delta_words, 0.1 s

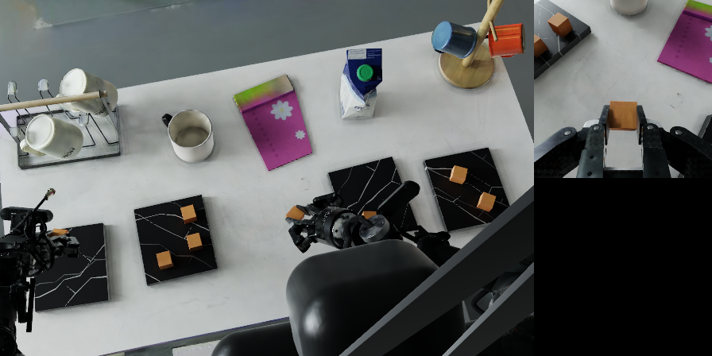R 61 1370 468, -52 75 42, 62 -1 78, 29. L -422 1369 421, 5 87 49, 99 0 -12, 28. Camera 1452, 0 93 37, 100 0 0

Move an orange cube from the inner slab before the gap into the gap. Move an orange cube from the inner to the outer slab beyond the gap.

R left 25 down 13 near 16 cw 1 close 15 L left 19 down 9 near 5 tipaway 0 close 13
